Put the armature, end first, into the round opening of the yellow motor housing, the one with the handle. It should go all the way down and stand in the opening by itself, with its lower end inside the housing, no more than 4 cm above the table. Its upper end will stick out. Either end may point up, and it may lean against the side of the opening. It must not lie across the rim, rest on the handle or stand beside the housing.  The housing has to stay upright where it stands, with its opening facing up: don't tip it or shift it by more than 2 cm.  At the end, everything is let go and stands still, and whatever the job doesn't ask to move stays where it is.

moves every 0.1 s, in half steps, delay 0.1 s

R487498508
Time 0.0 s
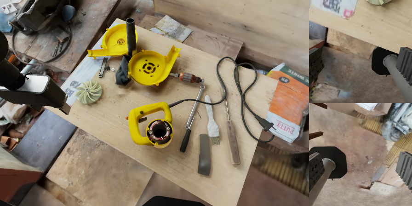C566 R636617271501600498599498487080e635596205 L423619300501600497599499488080e412598234

R472492518
R443488538507490505500
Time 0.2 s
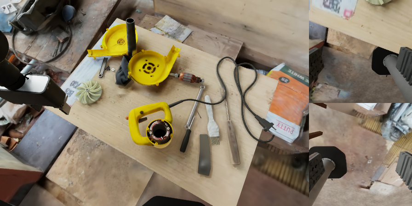C566 R635618272502600497599498488080e634596206 L423619300501600497599499488080e412598234

R416484554511482507500
R396480567518470512500
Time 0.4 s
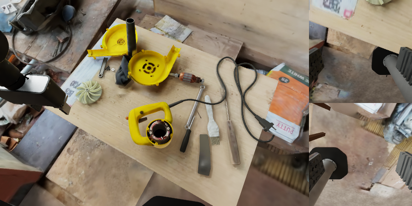C566 R629617276501600500600499492080e631596207 L423619300501600497599499488080e412598234

R383478574524458515500
R381478573526456517488
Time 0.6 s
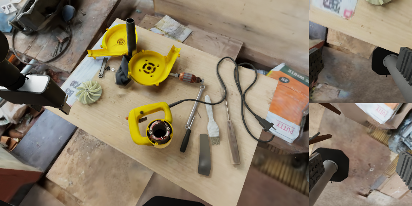C566 R618616284496600507600504505080e627595210 L423619300501600497599499488080e412598234

R381478575526456517488e471488522
R381480575524456517488e473484524
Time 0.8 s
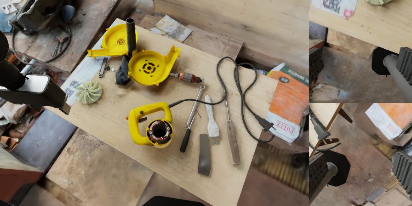C566 R606614292488598515597509523070e623594212 L423619300501600497599499488080e412598234

R383480574524456517492
R382482570526456517489
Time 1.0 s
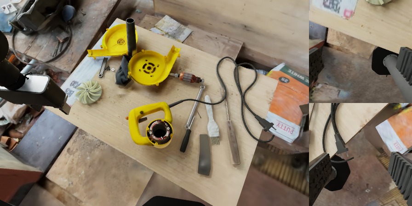C566 R591613302476595523589512544060e619592215 L423619300501600497599499488080e412598234

R380484571526454517491
R382488570529448518487
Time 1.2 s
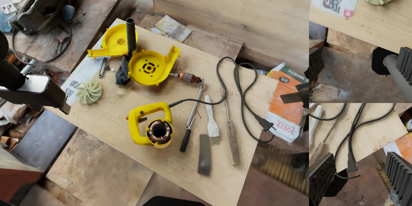C566 R582613308469591526582511556053e617591216 L423619300501600497599499488080e412598234

R382490570531446520490
R388498566531444520493
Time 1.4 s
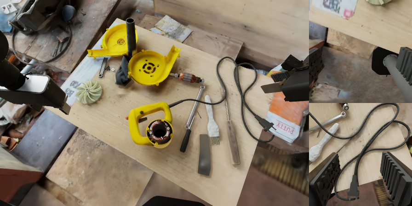C566 R570613315457586529567509573043e614589219 L423619300501600497599499488080e412598234

R390502565531440522500
R397514562525454519500
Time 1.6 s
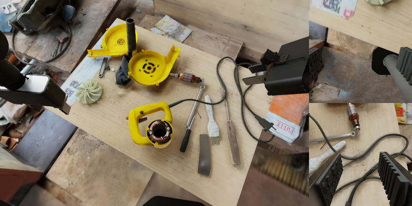C566 R558614323444578528548503588039e611586223 L423619300501600497599499488080e412598234

R403528556516468514500
R424534539507484507500
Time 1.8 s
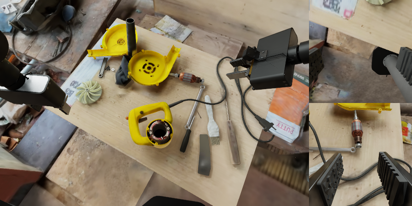C566 R548618329436573525533498594038e608581227 L423619300501600497599499488080e412598234

R447540525
R468526514
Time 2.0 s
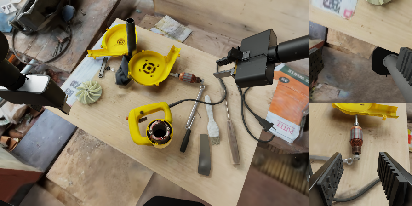C566 R542623332434571523530497595038e604577231 L423619300501600497599499488080e412598234

R479512507
R488500504
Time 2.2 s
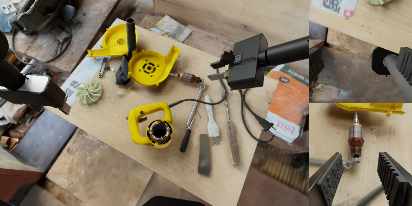C566 R540627333434572523530497595038e602575232 L423619300501600497599499488080e412598234

R492490503
R492486503
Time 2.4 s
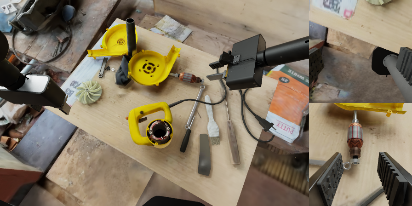C566 R539628333434571523530497595038e602575232 L423619300501600497599499488080e412598234

R492488503
R494488503
R494488503
R494488503
R494488503
R494488503
R492488503
R493488505
R495488505
R494488503
R482486502502500502510
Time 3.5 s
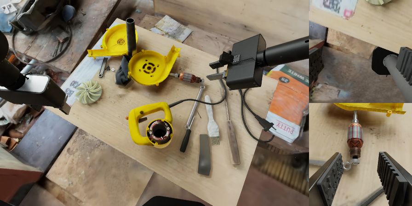C566 R539628334434571523530497595038e602575232 L423619300501600497599499488080e412598234

R472484502502500502510
R450496503506496501500
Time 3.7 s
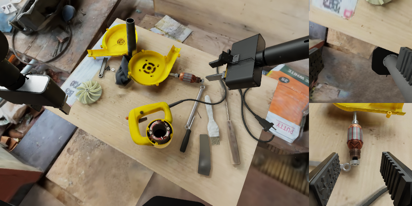C566 R537627334434571523530497595048e600575232 L423619300501600497599499488080e412598234

R434508503508492499500
R446526503504494499500
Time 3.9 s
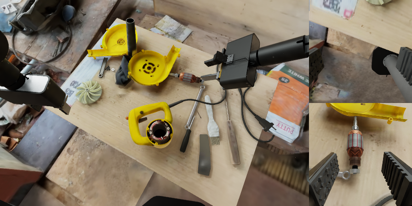C566 R533629334434571524528494596048e598574232 L423619300501600497599499488080e412598234

R463536507
R475528507
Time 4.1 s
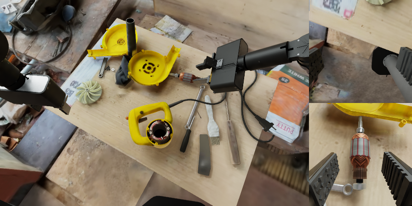C566 R529634334434571523526493596048e595572233 L423619300501600497599499488080e412598234

R481516507
R487506508
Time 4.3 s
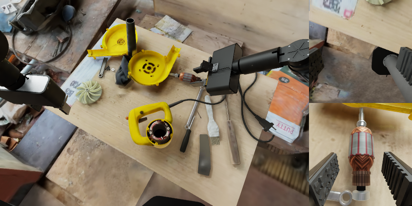C566 R528638334434572523526493596048e594569235 L423619300501600497599499488080e412598234

R489502506
R491494505500500502460
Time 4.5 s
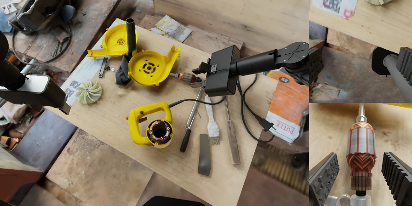C566 R527640335434572523526493596048e594568236 L423619300501600497599499488080e412598234

R490488503500500502460
R493486505502500502468
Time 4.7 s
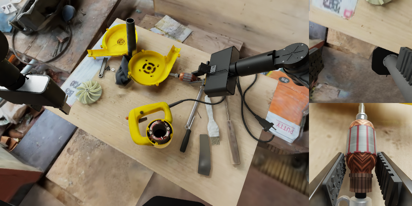C566 R527641335434572523526494596033e593567237 L423619300501600497599499488080e412598234

R493488505502500502468
R493488505500500502467e506494503
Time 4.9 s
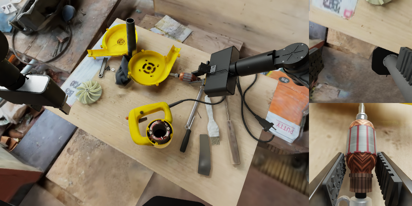C566 R527641335434572523526493596033e593567237 L423619300501600497599499488080e412598234

R493488505e507494505
R497486506
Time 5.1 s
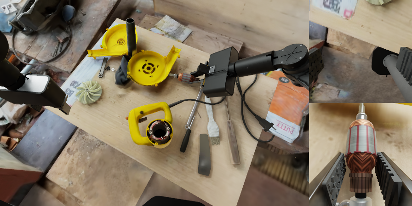C566 R526641334434571522526494596033e594567237 L423619300501600497599499488080e412598234

R495486505
R495488505
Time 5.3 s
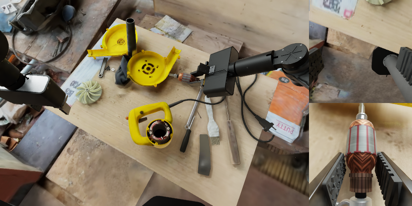C566 R526641334434571522526494596033e594566237 L423619300501600497599499488080e412598234

R493488505
R493488505
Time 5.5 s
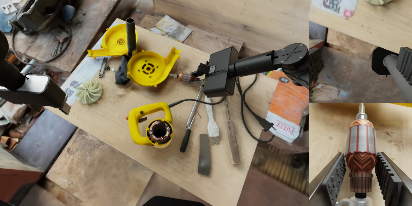C566 R526641334434572522526494596033e594566237 L423619300501600497599499488080e412598234

R495488505
R492486503
R493486505
R495488505
